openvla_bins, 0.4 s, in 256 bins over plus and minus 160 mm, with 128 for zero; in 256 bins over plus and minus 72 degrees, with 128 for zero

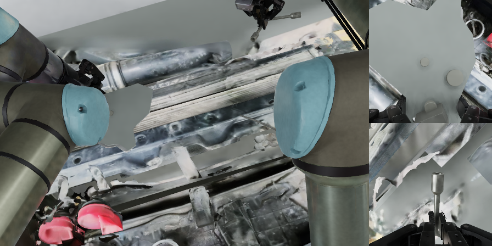R 226 -290 942, 30 43 85, -84 -29 45, 9. L -207 -36 729, 22 31 93, -55 82 -14, 72. Camera 794, -16 -63 -76

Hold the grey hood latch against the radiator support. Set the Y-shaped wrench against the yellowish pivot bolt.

74 167 67 133 109 112 1 143 148 122 113 155 159 94
